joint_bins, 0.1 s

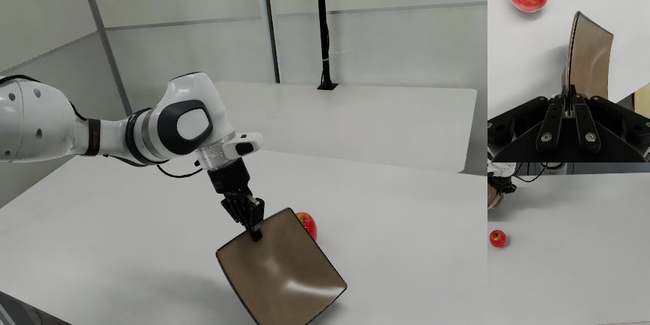R joints -37 0 29 -119 -23 117 15, 521 -154 164, -8 -34 -94, -21 -91 35, 7. Camera 49 -609 744, 62 58 -52, 59 -79 -18

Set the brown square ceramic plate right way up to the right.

129 133 129 130 114 124 138 0
